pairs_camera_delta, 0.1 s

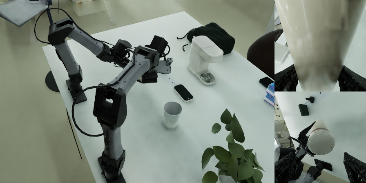R 45 -95 1142, -5 10 99, 9 99 -10, 85. L 37 -78 1320, 82 56 11, -55 82 -12, 64. Camera 999, 0 -70 -71

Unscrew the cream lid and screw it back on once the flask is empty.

R: position x=+3 y=+1 z=+19 rotation rx=+0.0 ry=+0.2 rz=+0.0 grip=-1 | L: position x=+2 y=-6 z=-4 rotation rx=+0.3 ry=+1.0 rz=-1.0 grip=-41
